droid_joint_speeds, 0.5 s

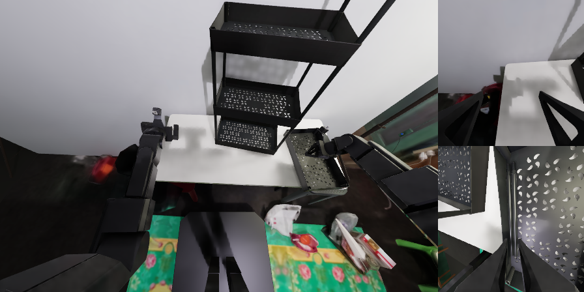R joints -20 44 29 -53 -70 19 61, 517 -412 82, 16 38 -91, 5 -93 -38, 19. L joints 7 -10 -1 86 0 1 -34, 615 278 176, 85 10 -52, 2 -99 -16, 99. Torso joints 21. Base. Camera 218 26 685, 50 0 -87, 0 -100 0

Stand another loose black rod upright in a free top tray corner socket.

[-0.17, -0.09, 0.11, 0.26, 0.04, 0.13, 0.19, 0.82, 0.00, 0.00, 0.00, 0.00, 0.00, 0.00, 0.00, 0.01, 0.000, 0.000, 0.000, 0.000]
